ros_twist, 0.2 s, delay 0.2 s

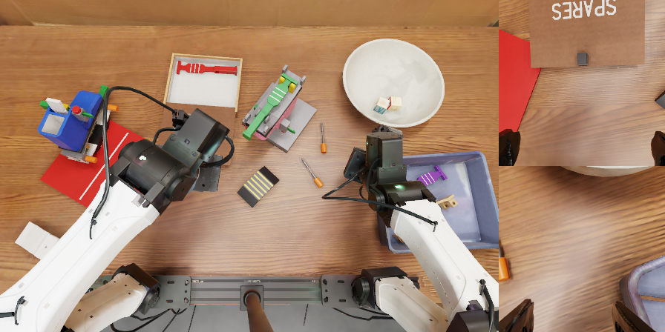R 298 -260 93, 56 -16 -81, -33 -94 -4, 52. L 249 140 208, 38 10 -92, -11 -98 -15, 80. Camera 55 23 816, 30 -1 -95, 0 -100 1

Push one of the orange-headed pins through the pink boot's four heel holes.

right_twist: {linear: {x: 0.003, y: 0.106, z: -0.075}, angular: {x: -0.05, y: -0.02, z: 0.57}}
right_gripper: {position: 0.052}
left_twist: {linear: {x: -0.067, y: 0.110, z: -0.033}, angular: {x: -0.03, y: -0.06, z: 0.41}}
left_gripper: {position: 0.080}
